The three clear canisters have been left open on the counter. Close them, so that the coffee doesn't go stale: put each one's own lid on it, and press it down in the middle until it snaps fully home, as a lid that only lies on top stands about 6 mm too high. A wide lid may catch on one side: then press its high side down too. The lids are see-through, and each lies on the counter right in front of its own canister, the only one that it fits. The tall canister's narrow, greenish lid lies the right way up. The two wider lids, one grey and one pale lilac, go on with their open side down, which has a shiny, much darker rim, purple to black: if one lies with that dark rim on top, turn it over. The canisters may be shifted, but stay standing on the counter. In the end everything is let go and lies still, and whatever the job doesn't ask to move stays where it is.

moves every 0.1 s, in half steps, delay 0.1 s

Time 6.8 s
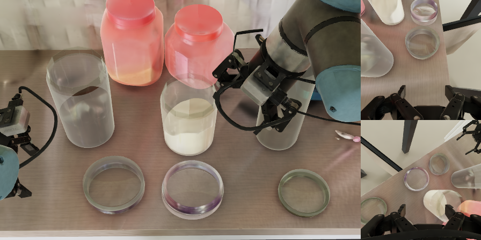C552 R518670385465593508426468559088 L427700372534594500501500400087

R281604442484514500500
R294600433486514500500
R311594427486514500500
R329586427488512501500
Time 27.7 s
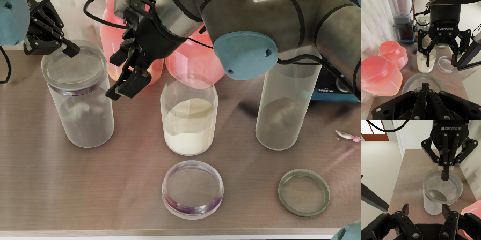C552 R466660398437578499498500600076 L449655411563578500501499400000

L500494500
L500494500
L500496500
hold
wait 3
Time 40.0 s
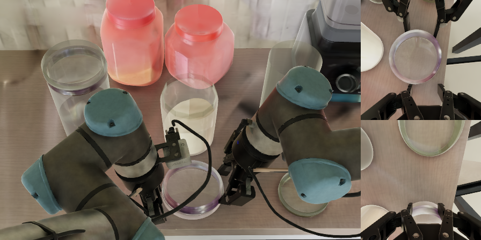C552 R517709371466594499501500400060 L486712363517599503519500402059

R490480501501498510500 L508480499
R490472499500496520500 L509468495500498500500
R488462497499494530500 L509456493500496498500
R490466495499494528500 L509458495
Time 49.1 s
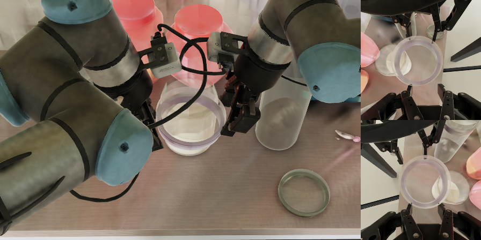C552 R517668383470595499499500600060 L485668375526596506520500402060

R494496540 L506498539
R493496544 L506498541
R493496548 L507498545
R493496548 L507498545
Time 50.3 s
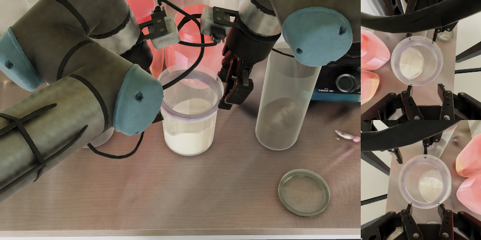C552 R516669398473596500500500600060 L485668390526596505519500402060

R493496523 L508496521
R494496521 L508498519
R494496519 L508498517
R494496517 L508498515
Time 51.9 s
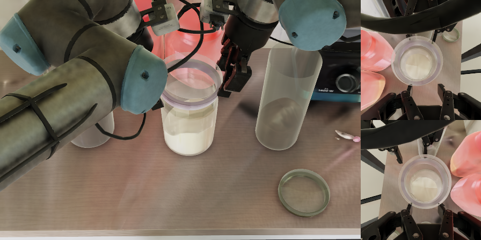C552 R516669405473596500500500600060 L485669397526596505519500402060

R493496509 L508496505
R493496509 L508498505
R493496507 L508498503
R493494505 L508498503
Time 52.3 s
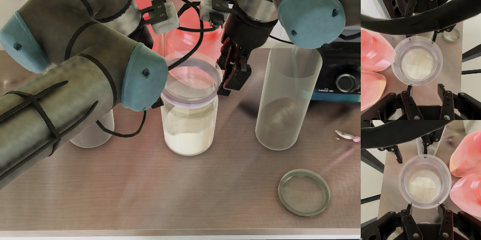C552 R516669406473596500500500600060 L485669398526596505519500402060

R494494503 L508496501
R494494501 L508496499
R494494501 L508496499
R494496501 L508496497
R494496501 L508496497
R494496501 L508498497
R494496501 L508498497
R494496501 L508498497
R494496501 L508496497
R494494501 L508498497
R494494501 L508496497
R496502500 L508508497
R496508500 L508520497
R496508500 L508520497
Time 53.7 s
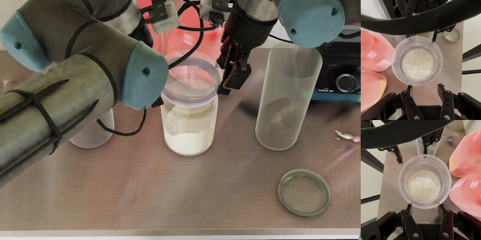C552 R516669407473596500500500600060 L485669399526596505519500402060

R496514498 L509530495
R496516498 L509532495
R496520498 L509534495
R496524500 L508534497
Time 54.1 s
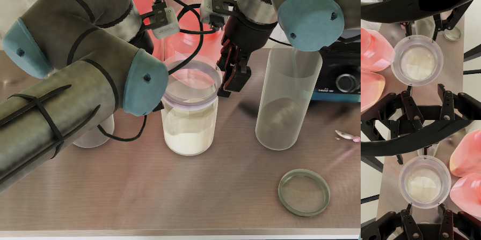C552 R517671406473596500500500600060 L485673398527596505519500402059

R496526500 L508534497
R494530499 L508532497
R504522500 L496526498
R514514500 L486518496
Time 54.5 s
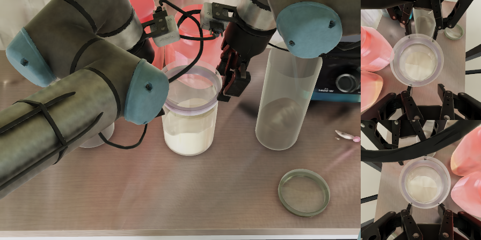C552 R517674406473596500500500600060 L485676398527596505519500402059

R516502500 L484500496
R516490500 L486482498
R516480500 L488466501
R512472499 L492454499
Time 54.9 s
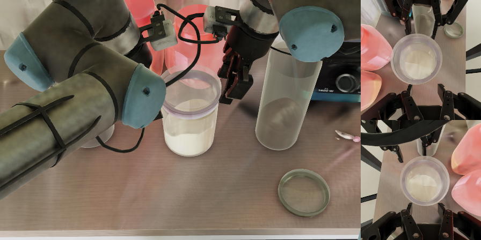C552 R518675406473596499499500600060 L484677398527596505519499402059

R508474501 L496458502
R510474497 L502458502502502498495
R511474493 L508458505502502498495
R513474489 L511456505502504496495
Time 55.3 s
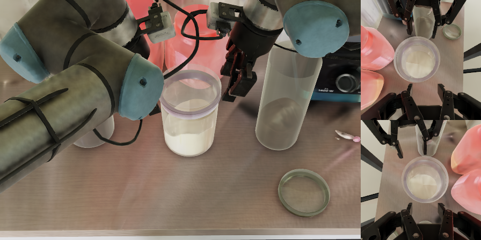C552 R519673406473596499499501600060 L484672398527596505518500402059

R514480483502500500505 L523464511501506494481
R517486478500500500505 L531472513501508492485
R517492474500500500505 L538480516501510490486
R515494477500500500505 L533490514501508492486
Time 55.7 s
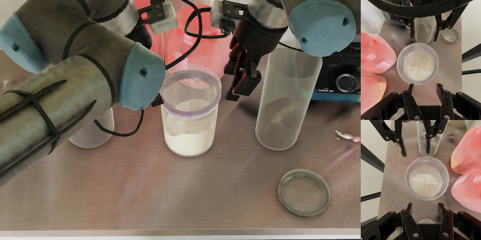C552 R521671404473596500499500600062 L486669399529596505516500401049

R515496475500500500505 L537494514501508490484
R515496473 L538494516501510490487
R517496472 L542494517501510488487
R515496477 L535496514501510490487
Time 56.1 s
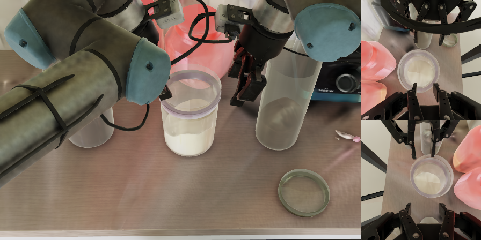C552 R522671401473596499499501600068 L491668401533594504512500401030

R515496475 L536494516501510490484
R515496475 L538496516501510490486
R517498472 L540494518501510490486
R515498477 L534496516501508492486
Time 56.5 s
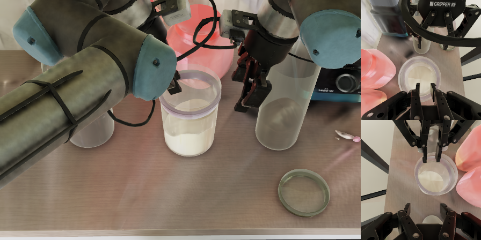C552 R524671398473596499499501600069 L495667402537593503509500400022

R517498476502500500507 L536496516501510490483
R517498474502500500507 L536496516501510490486
R517498472502500500507 L540496516501510490486
R515496477500500500507 L531498513501508492486
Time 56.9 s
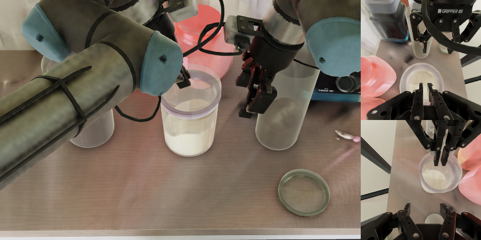C552 R526671395473596499499500600072 L499667404540591502505500400008

R510496485 L523506511501506494500
R507496491 L517516508500504496500
R505496494 L511516505
R502496496 L508518505
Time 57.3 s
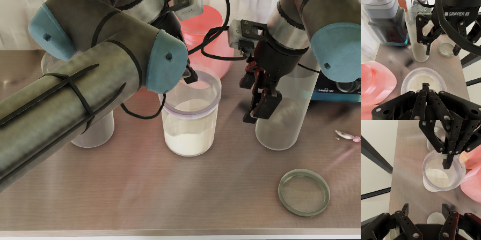C552 R527671393473596499499500600076 L502668406543590501502500400000

L504518502
L502520500
L500518500
L500518500
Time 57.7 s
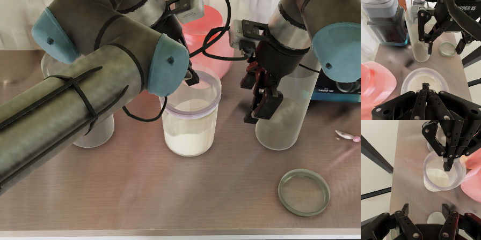C552 R527671392473596499499500600076 L503670406543590501502500400000

L500518500
L500514500
L498512500
L498512498
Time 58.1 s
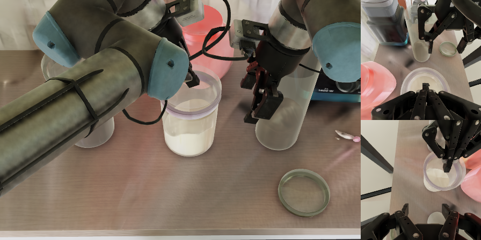C552 R527671392473596499499500600076 L503671406544590501501500400000

L498510498
L498504498
L498500498
L498496498
L498492498
L498490498
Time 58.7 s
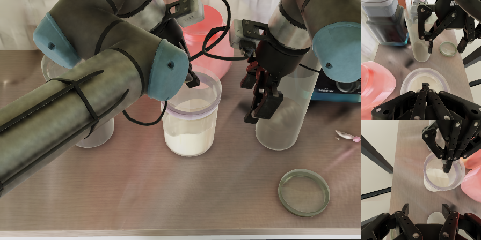C552 R527671392473596499499500600076 L503671406544590501501500400000

L498486500
L500484500
L500484502
L500484502
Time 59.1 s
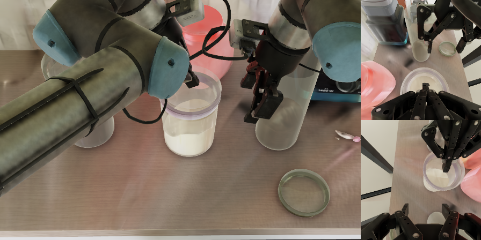C552 R527671393473596499499500600076 L503671406543590500501500400000

L500484500
L500484500
L500484500
L500484500
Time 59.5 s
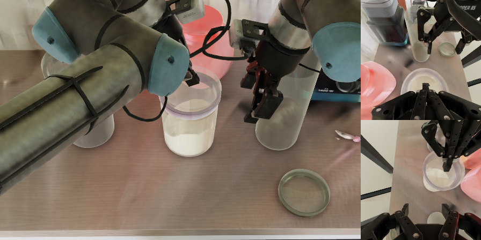C552 R527671393473596499499500600076 L503669406543590500501500400000

L500486500
L500486500
L500486500
L500486500
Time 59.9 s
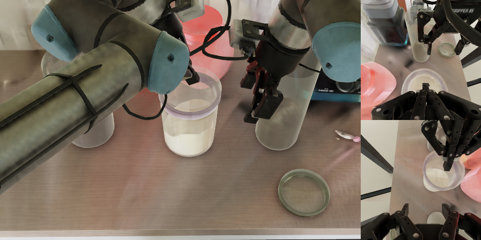C552 R527671393473596499499500600076 L503669406543590500501500400000

L500486500
L500486500
L500488500
L500490500
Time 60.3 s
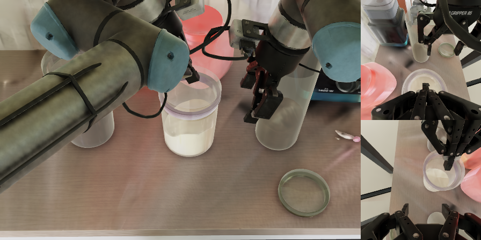C552 R527671393473596499499500600076 L503668406543590500501500400000

L500492502
L500494502
L500494502
L500496500
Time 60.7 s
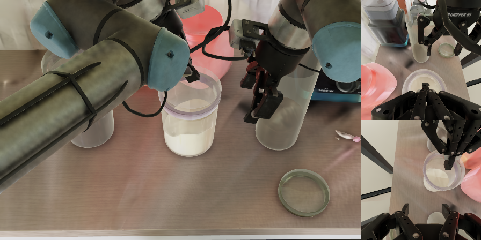C552 R527671393473596499499500600076 L503667406543590500501500400000

hold
hold
hold
hold
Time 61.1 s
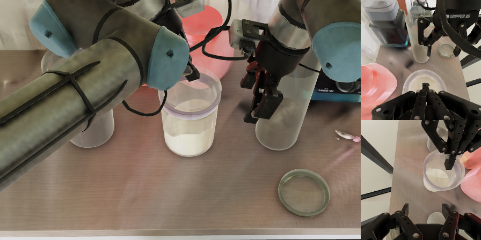C552 R527671393473596499499500600076 L503666406543590501501500400000

hold
L491502491
L484502484
L477502475
L471502471
L467504468
L469504470
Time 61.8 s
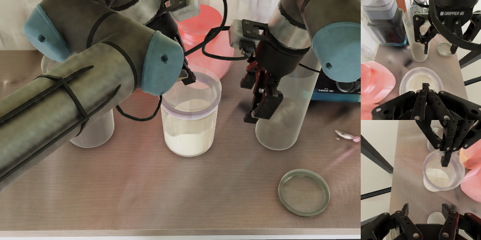C552 R527671393473596499499500600076 L500667403543590500501500400000

L474512477
L482520484
L489520491
L494520495
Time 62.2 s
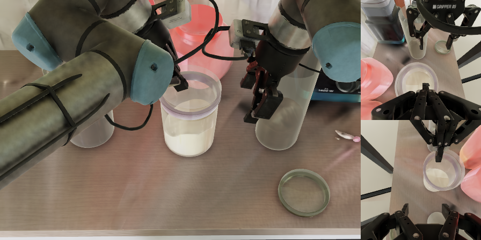C552 R527671393473596499499500600076 L497668400543590501501500400000

L496518498
L498518498
L498520500
L498520500
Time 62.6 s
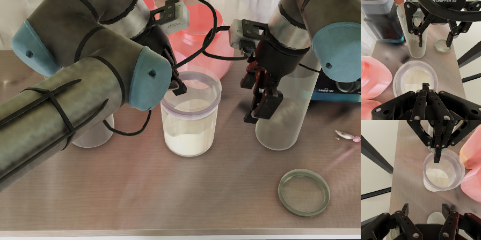C552 R527671393473596499499500600076 L497670400543590501501500400000

L498522500
L498518500
L500514500
L498514500
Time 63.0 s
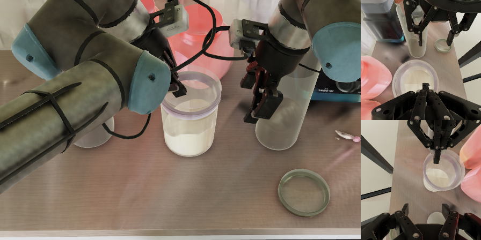C552 R527671393473596499499500600076 L497671400544590501501501400000

L498514500
L498508500
L498504500
L498500500
L498496500
L498494500
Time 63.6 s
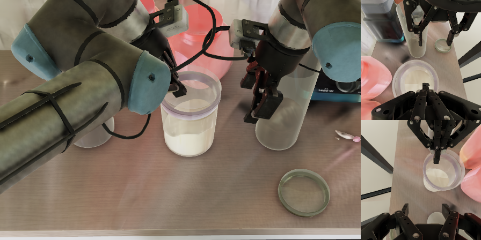C552 R527671393473596499499500600076 L497671400544590501501500400000

L500492500
L500490500
L500490500
L500490500
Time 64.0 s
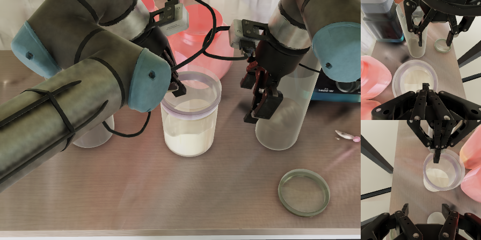C552 R527671393473596499499500600076 L496670400543590500501500400000

L500490500
L500490502
L500490502
L500490502
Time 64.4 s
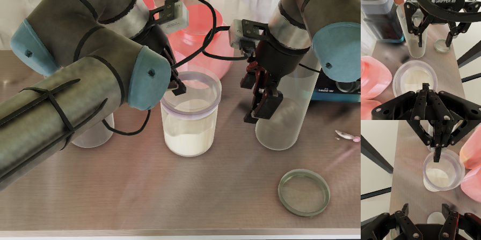C552 R527671393473596499499500600076 L496669400543590500501500400000

L500490500
L500490500
L500490500
L500490500
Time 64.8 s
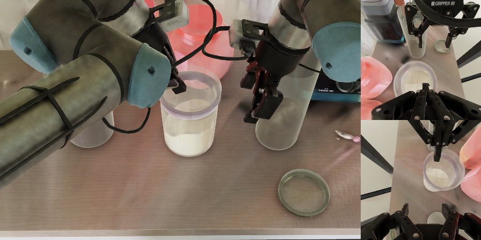C552 R527671393473596499499500600076 L496668400543590500501500400000

L502490500
L502492502
L502494502
L500496500
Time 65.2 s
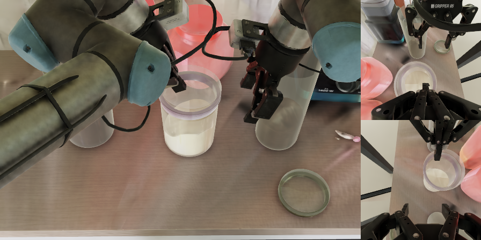C552 R527671393473596499499500600076 L496667400543590500501500400000

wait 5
L503504494
L505506489
L505514489
L505522490
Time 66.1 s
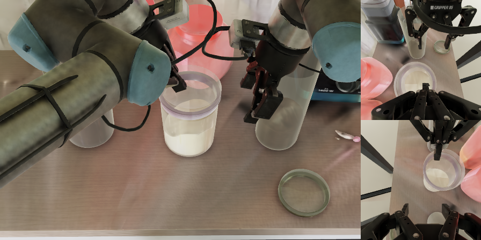C552 R527671393473596499499500600076 L497667399543590500501500400000

L503524494
L502526496
L500526498
L500528500
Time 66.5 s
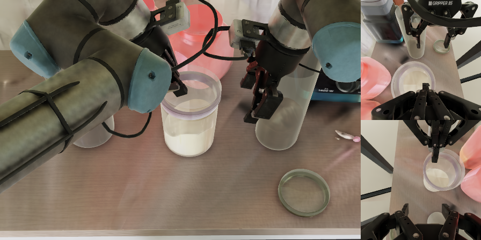C552 R527671393473596499499500600076 L497669398543590501501500400000

L500530500
L500530500
L500524500
L500520500
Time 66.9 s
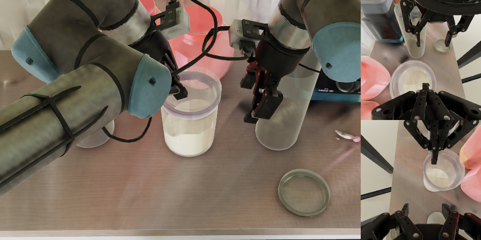C552 R527671393473596499499500600076 L497671398544590501501501400000

L498520498
L500512500
L500506500
L500500500
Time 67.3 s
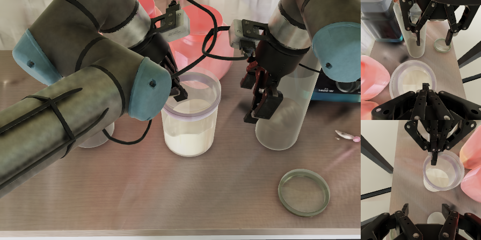C552 R527671393473596499499500600076 L497672398544590501501500400000

L500496498
L500492498
L500488500
L500486500
L500486500
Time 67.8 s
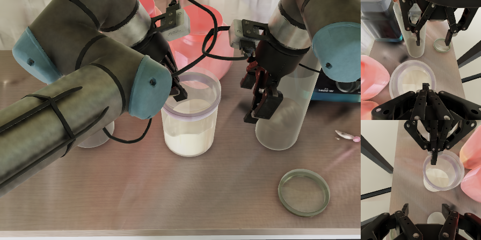C552 R527671393473596499499500600076 L497672398543590500501500400000

L500488500
L500488500
L502490500
L502490500
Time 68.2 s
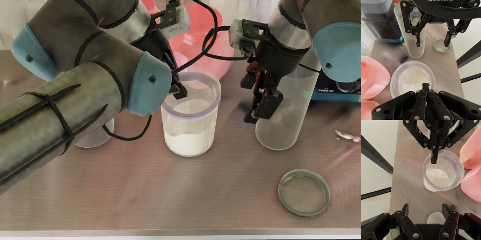C552 R527671393473596499499500600076 L497670398543590500501500400000

L502490500
L502490500
L500490500
L500490500
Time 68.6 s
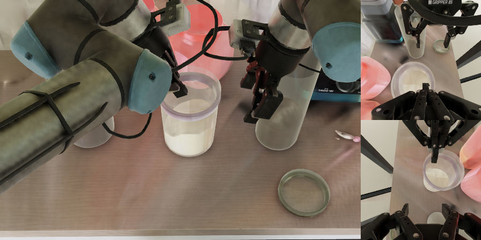C552 R527671393473596499499500600076 L497669398543590500501500400000

L500492500
L500492500
L502492502
L502492502
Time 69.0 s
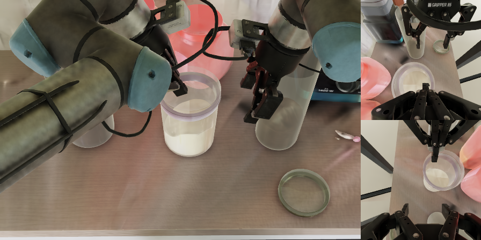C552 R527671393473596499499500600076 L497668398543590500501500400000

L502490502
L500492500
L500496500
hold
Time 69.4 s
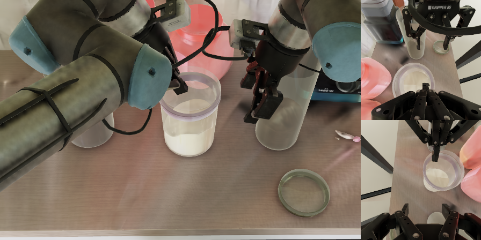C552 R527671393473596499499500600076 L497667398543590500501500400000

hold
hold
R505502489 L507500491500500498517
R508502479500500502500 L514500483500500500517
R514502467 L521500474500500500517
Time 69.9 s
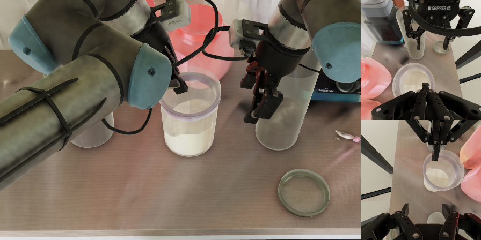C552 R527671392473596499499500600076 L497667398543590501501500400000

R516502462 L526502469500500500517
R517502458 L528502465500500500505
R517502456 L530502463
R517502454502500502500 L530502463
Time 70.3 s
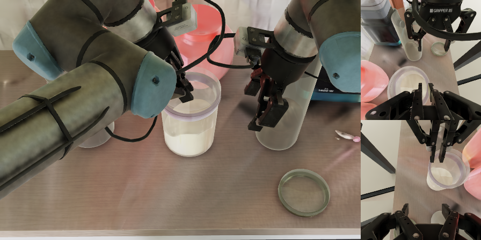C552 R529671388472596499499500600076 L500666395543590501501500400017

R514500459 L526502469
R520506464 L528506469500500502516
R523510470 L530510469500500502515
R529514473500500502500 L532514469500500502516
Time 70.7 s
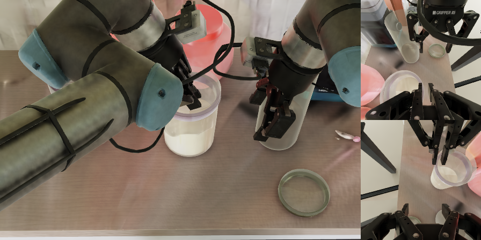C552 R531671383472596500499500600076 L504666391543590501501500400017

R531518473 L534516469500500502516
R533520473500500504500 L534516469
R535520474 L536518468
R533518477 L531516471
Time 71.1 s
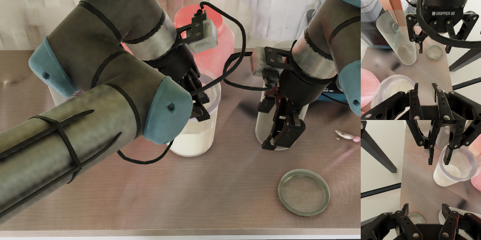C552 R535673380471596500499500600076 L507668387543590501501500400033

R534520482 L533520473500500500511
R534524486 L533524477500500502511
R537526490500500504500 L532528479500500502511
R537528492 L532532481500500502511
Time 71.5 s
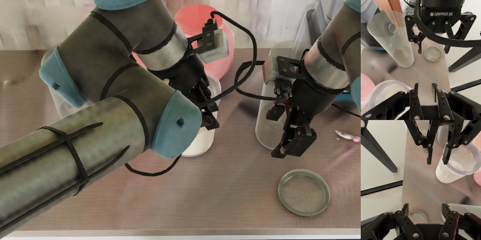C552 R539676377470595500499500600076 L511670384543590501501500400037

R539528494 L532538483
R539528494 L534540484
R539530494 L534540484
R537526494 L532536485
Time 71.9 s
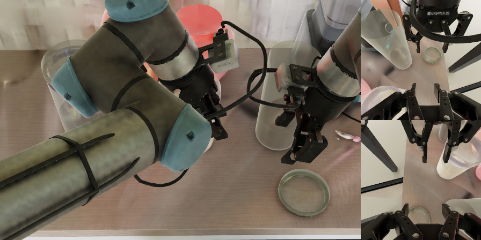C552 R543679376469595500499500600076 L515673382542591501501500400044

R537526494500500502500 L530538485500500502511
R537526494 L530538485500500502511
R537528494500500504500 L532540485500500504511
R537528494 L532540485500500504511
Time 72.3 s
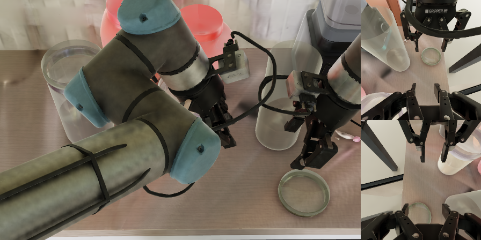C552 R548683375468595500499500600076 L520677380542591501501500400052

R539528494 L532540485
R539528494 L534542486
R539528494500500504500 L534542486
R537528494 L532540487
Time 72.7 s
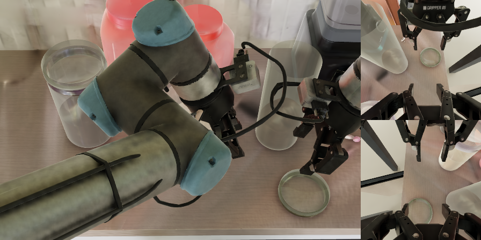C552 R552685375467595499499500600076 L523681378541591501501500400054

R537528494 L532540487500500502510
R537528494 L532540487500500502510
R537528494 L532542485500500502510
R539530494500500502500 L532542485500500502510
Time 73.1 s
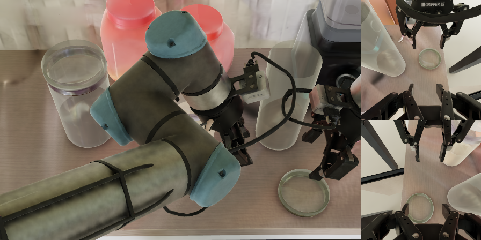C552 R557689374466594499499500600076 L527685377540592501501501400058

R539530494 L532542485
R539530494500500504500 L532542485
R539530494 L532542485498500504500
R537530494 L532540485
